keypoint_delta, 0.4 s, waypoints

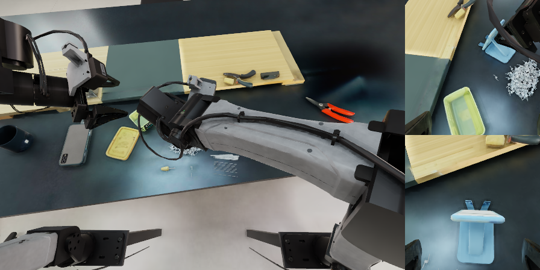R -6 429 286, 18 66 72, 97 2 -26, 84. L -204 334 265, 69 62 37, 35 16 -92, 85. Camera 518, -1 90 44, 100 1 0

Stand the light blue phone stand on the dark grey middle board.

R495503498507495509512498494 L500500500498499504502501496
